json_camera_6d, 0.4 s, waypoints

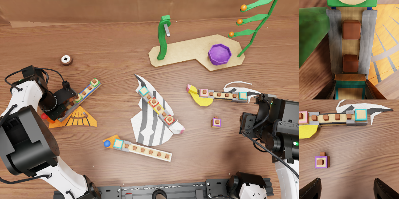R 333 69 732, 7 -16 99, 99 12 -5, 57. L -358 53 886, -1 37 93, 73 64 -25, 30. Camera 888, 0 -34 -94
{"right": {"position": [0.333, 0.069, 0.732], "rotation": [0.112, -0.980, -0.163, 0.992, 0.121, -0.047], "gripper": 0.057}, "left": {"position": [-0.358, 0.053, 0.886], "rotation": [0.683, -0.674, 0.282, 0.730, 0.638, -0.245], "gripper": 0.030}}

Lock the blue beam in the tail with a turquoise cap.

{"right": {"position": [0.333, 0.069, 0.732], "rotation": [0.110, -0.981, -0.162, 0.992, 0.118, -0.043], "gripper": 0.057}, "left": {"position": [-0.357, 0.056, 0.889], "rotation": [0.684, -0.670, 0.289, 0.730, 0.635, -0.255], "gripper": 0.058}}
